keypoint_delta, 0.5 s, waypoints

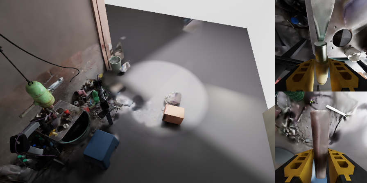R -439 1559 1023, 5 100 -3, 100 -5 5, 30. L -874 1328 534, 5 100 -3, 39 0 92, 29. Camera 1418, 0 78 63, 100 0 0

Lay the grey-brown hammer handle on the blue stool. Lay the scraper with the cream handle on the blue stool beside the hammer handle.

R455470433539499493481501495 L501499501487501473510501526
